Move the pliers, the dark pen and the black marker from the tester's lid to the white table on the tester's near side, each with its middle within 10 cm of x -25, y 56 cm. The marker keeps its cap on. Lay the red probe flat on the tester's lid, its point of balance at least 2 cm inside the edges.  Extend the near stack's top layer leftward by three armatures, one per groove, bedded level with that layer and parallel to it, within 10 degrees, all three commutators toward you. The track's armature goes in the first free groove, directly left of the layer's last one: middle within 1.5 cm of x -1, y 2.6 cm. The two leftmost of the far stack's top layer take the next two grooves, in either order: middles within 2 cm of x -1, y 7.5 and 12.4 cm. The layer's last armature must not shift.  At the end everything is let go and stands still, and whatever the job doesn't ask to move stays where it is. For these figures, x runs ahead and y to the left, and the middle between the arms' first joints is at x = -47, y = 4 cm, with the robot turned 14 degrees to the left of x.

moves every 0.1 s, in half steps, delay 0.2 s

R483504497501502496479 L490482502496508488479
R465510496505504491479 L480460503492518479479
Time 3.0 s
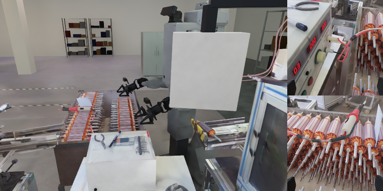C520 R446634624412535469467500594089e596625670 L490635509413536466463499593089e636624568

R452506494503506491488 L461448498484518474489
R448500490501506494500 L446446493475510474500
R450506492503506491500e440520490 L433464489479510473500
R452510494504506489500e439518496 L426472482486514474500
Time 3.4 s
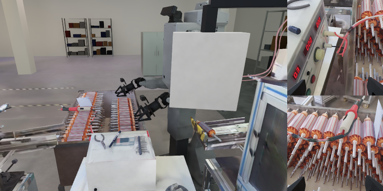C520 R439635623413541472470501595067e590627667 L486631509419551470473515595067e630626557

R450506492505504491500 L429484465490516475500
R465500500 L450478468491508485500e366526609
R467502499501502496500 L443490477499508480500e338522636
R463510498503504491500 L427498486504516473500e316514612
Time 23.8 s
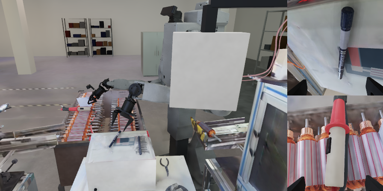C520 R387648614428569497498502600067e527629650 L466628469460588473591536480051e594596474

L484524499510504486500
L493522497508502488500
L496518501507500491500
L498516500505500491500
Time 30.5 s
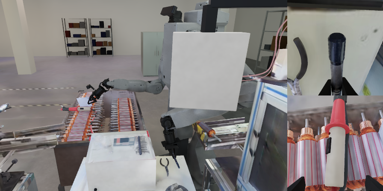C520 R387648614428569497498502600067e527629650 L544679475524595482597479514012e629582471

L495520495
L495520495
L495516497
L493514497502500502490
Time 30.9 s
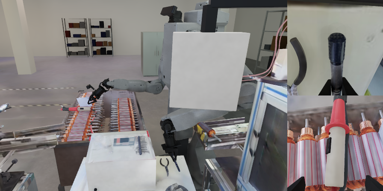C520 R387648614428569497498502600067e527629650 L544683474524596484597478514012e628584472

L495514493
L493514493502500502490
L494510499
L494504503
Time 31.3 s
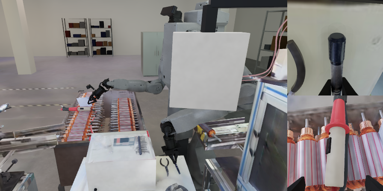C520 R387648614428569497498502600067e527629650 L544685473524596484597478514012e628585472

L494500503
L494500501
L494500501
L494500501
L496500501
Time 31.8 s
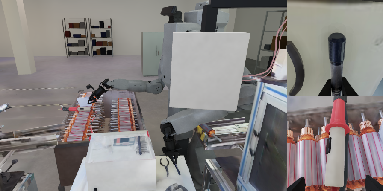C520 R387648614428569497498502600067e527629650 L544686473524596485597478514012e628586473

L496500501
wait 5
L500500500500500500514
L500500500500500500514
L500500500500500500512
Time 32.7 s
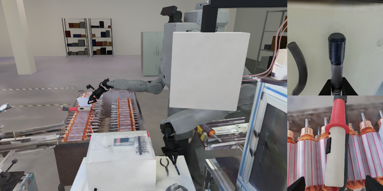C520 R387648614428569497498502600067e527629650 L543686473523596485597478513012e628586473

hold
hold
hold
hold
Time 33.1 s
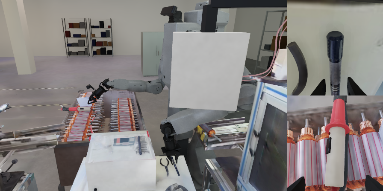C520 R387648614428569497498502600067e527629650 L543686473523596485597478513024e628586473

L500476500
L500454500
L498430502491498510500
L500420500483496517500
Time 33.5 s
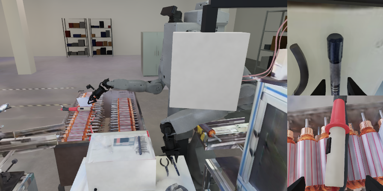C520 R387648614428569497498502600067e527629650 L542683475522597487597479513024e629583471

L506436513477496520500
L509456519475494522500
L506470525476490524500
L508476525473490523500
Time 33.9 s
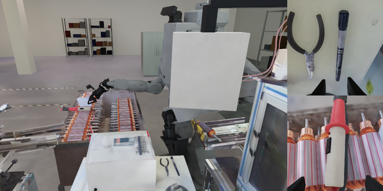C520 R387648614428569497498502600067e527629650 L539668474507596472598498520024e632574467

L503476520473490523500
L500474522474488525500
L495472519474486525500e531542539
L491472520475486522500e538566561
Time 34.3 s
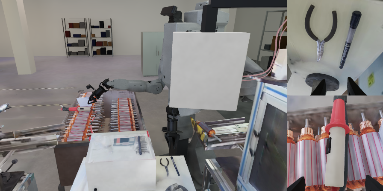C520 R387648614428569497498502600067e527629650 L539662478494588454595520526024e637575470

L487472520478482524500
L486470523480482524500
L468452503479482522500e522594594
L449432484476482524500e497588582
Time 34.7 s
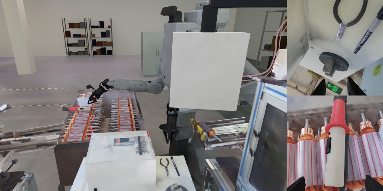C520 R387648614428569497498502600067e527629650 L535655480485576437587540527024e641586480

L429420465481486521500e473576557
L417416455487492518500
L416418443494500511500
L418422437495504507500e443540510
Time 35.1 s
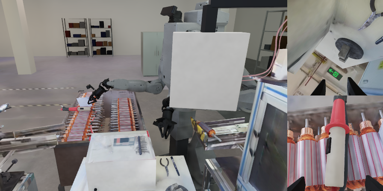C520 R387648614428569497498502600067e527629650 L523642475481566427579554529024e639599491

L429432439498508502500e451544522
L435448452504508501500e451542520
L449476474512514496500
L459478474509516494500
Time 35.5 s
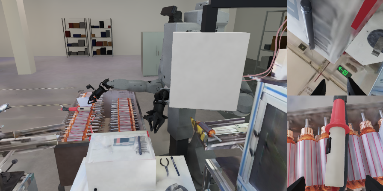C520 R387648614428569497498502600067e527629650 L509629463476565428579556524024e630604491

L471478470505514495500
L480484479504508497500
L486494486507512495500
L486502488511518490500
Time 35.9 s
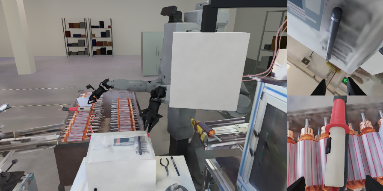C520 R387648614428569497498502600067e527629650 L503625459472570435583552520024e625604488

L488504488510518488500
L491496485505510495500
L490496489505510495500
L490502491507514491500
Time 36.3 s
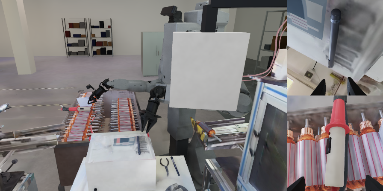C520 R387648614428569497498502600067e527629650 L500626458469576443588546514024e624602485

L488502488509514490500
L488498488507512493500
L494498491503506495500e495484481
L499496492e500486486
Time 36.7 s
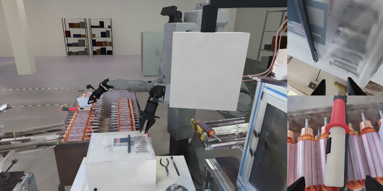C520 R387648614428569497498502600067e527629650 L498627458469582452591540508024e622600483

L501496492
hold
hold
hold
